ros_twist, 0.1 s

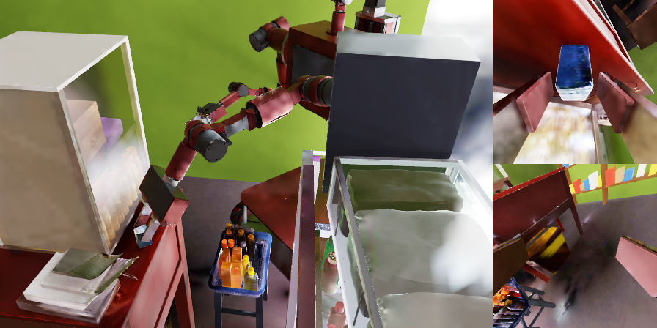R 386 -417 664, 94 0 -35, -11 -94 -31, 92. L 842 227 798, 58 -3 -82, 5 100 0, 45. Camera 1019 955 1481, -46 -69 -56, -83 56 0

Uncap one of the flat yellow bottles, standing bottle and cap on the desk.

right_twist: {linear: {x: 0.000, y: 0.000, z: 0.000}, angular: {x: 0.00, y: 0.00, z: 0.00}}
right_gripper: {position: 0.091}
left_twist: {linear: {x: -0.123, y: 0.029, z: 0.058}, angular: {x: 0.02, y: 0.08, z: 0.01}}
left_gripper: {position: 0.044}
